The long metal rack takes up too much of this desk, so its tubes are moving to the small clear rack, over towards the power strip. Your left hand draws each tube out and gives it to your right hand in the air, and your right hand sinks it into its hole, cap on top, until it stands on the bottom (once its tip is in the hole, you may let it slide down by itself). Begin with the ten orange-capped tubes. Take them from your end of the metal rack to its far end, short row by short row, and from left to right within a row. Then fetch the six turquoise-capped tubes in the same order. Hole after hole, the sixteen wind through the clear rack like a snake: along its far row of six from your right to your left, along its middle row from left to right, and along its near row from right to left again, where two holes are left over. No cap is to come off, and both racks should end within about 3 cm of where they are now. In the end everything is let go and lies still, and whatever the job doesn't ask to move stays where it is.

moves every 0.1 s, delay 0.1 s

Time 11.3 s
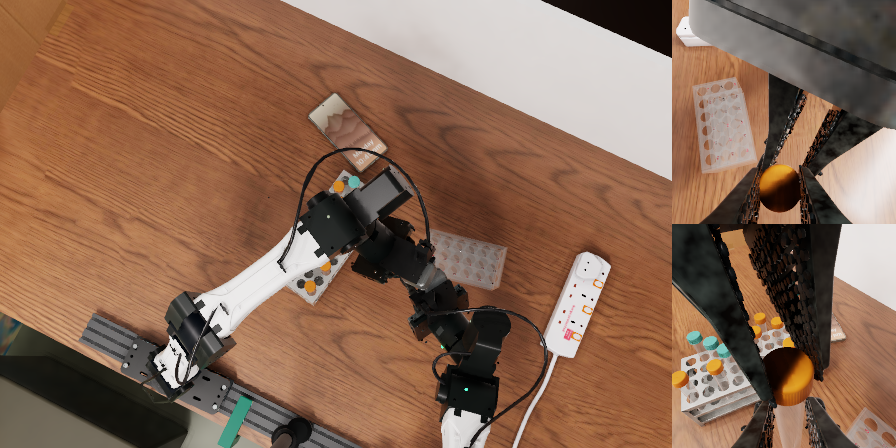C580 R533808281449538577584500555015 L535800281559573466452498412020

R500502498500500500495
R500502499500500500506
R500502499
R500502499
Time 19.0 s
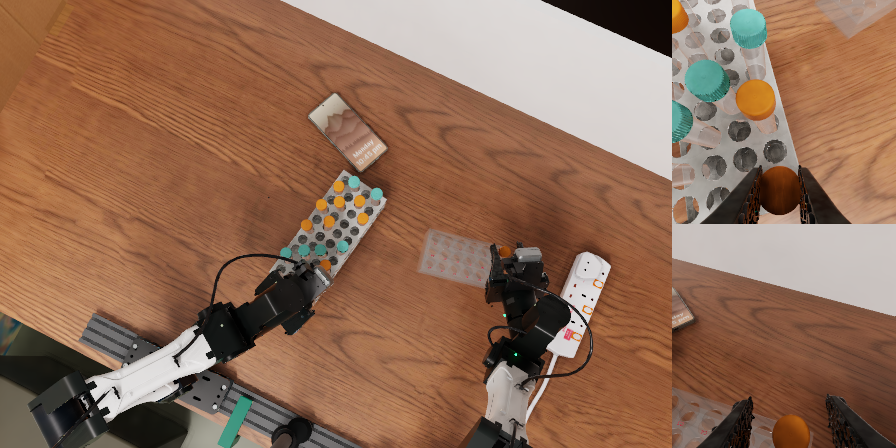C580 R580832297492536593600500508038 L492836280553575540564496423020

R502484504502500499500 L507476504502500497500
R500474502502499499500 L508463504502500496500
R496467498 L510450505503500495500
R486457491501496499500 L509440504504500494500
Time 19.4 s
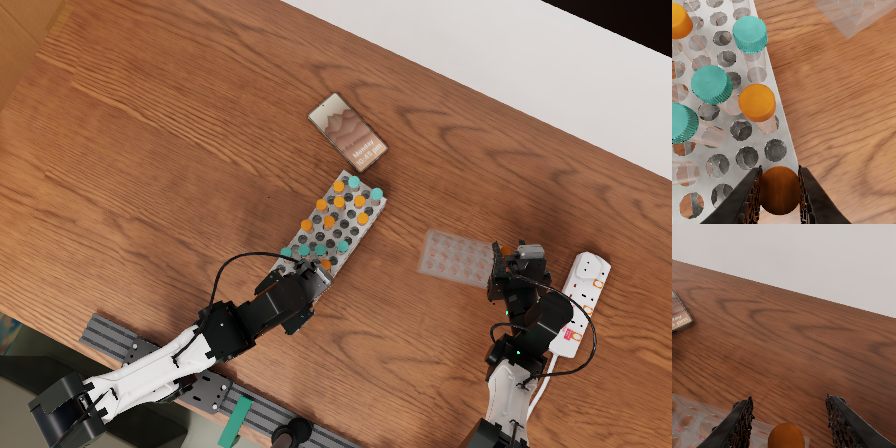C580 R581830298492537592600501508038 L492832280552576540564497423020

R480450488502493499500 L507434503504500494500
R471449484504489498500 L504433503503500494500
R462451481504485498500 L503435502503500495500
R452462477504481498500 L507439501503505495500
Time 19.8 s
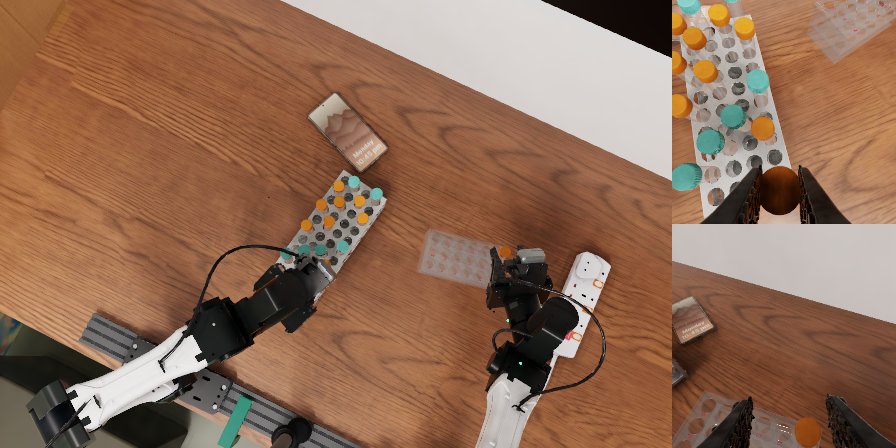C580 R576819293489539591599503511038 L493817280552575540564496423020

R446468476505479497500 L511442502504508495500
R442480473504478498500 L524452503504519497500
R439493469502477499500 L534461502504528498500
R441503467500477500500 L546471500505540499500
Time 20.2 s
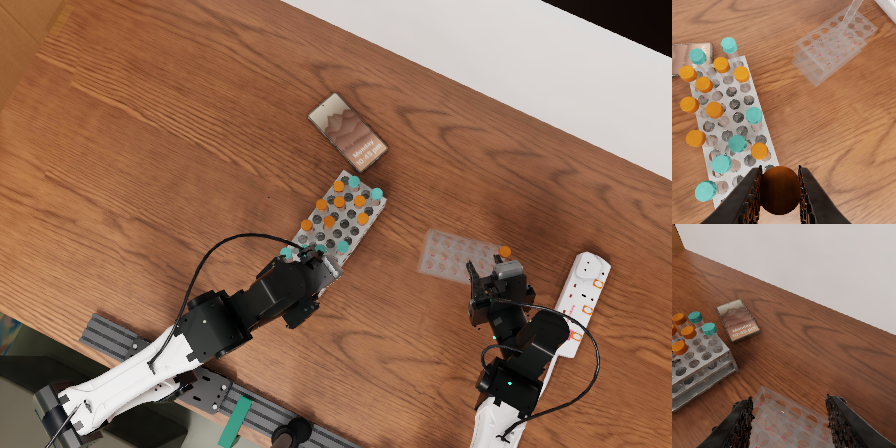C580 R562808286474537589596501528038 L498802281558573536556496417020

R443504468500478500500 L554476496506548498500
R449503472501480500500 L560480494507554497500
R453502476501482500500 L562482492507558495500
R460504485500486500500 L557485491507556494500
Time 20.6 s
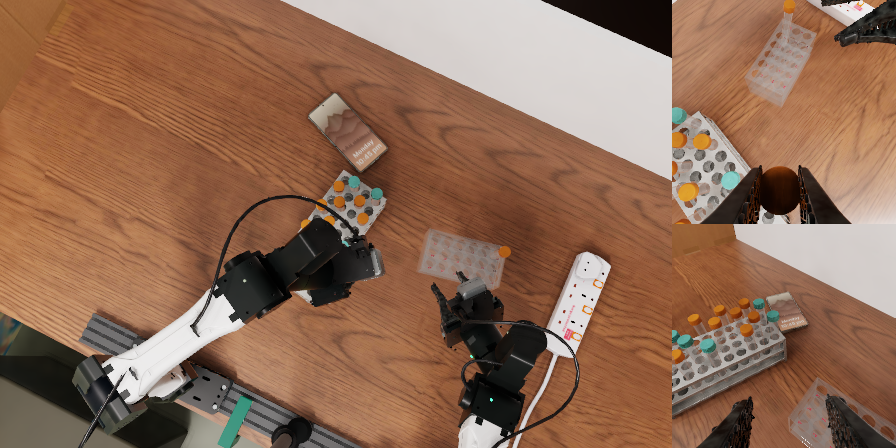C580 R547808278458538583589501545038 L515799283566575508516496401020

R465505493500489500500 L552486491507553493500
R471506501499493501500 L540490491505544493500
R477507507499496501500 L532493492504537492500
R483510509497498502500 L519497492503525493500
